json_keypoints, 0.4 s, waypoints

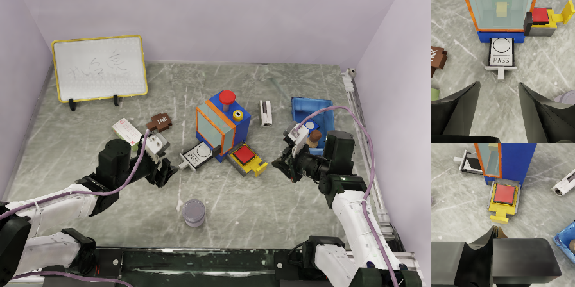R 253 -207 141, 57 69 -44, 77 -63 1, 0. L 265 93 108, 62 -71 -34, -75 -66 0, 60. Camera -175 -14 938, 52 -3 -86, 1 -100 4
{"right": {"points": [184.5, -290.3, 194.4, 245.5, -201.1, 141.4, 260.9, -213.8, 141.6]}, "left": {"points": [191.1, 177.4, 148.8, 235.5, 66.5, 107.4, 295.4, 118.9, 107.7]}}

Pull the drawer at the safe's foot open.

{"right": {"points": [184.6, -290.3, 194.6, 245.5, -201.1, 141.4, 260.9, -213.8, 141.6]}, "left": {"points": [193.9, 175.9, 152.3, 237.1, 65.6, 108.0, 297.3, 118.4, 107.7]}}
